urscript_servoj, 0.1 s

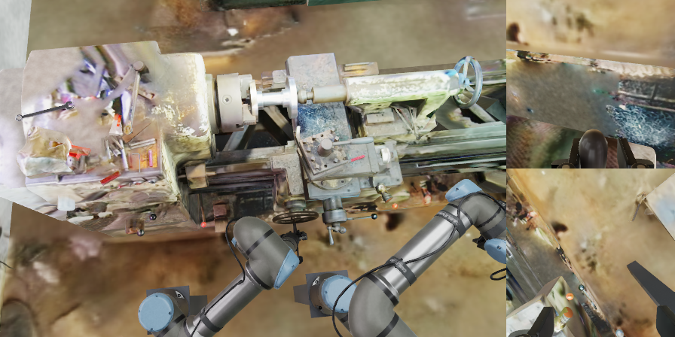R joints -144 -83 -92 -94 92 66, 154 -738 109, 0 1 -100, -87 50 0, 87. L joints -144 -159 -114 31 98 125, 273 -230 -497, 37 -28 -88, 0 95 -30, 34. Camera 24 -16 1410, 29 -3 -96, -10 -100 0
servoj([-2.5170, -1.4573, -1.6131, -1.6429, 1.6009, 1.1466]) # right
rq_move(0) # right
servoj([-2.5106, -2.7733, -1.9813, 0.5344, 1.7181, 2.1779]) # left
rq_move(157) # left

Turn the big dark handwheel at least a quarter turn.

rq_move(1) # right
servoj([-2.5123, -2.7362, -2.0086, 0.4859, 1.7449, 2.1875]) # left
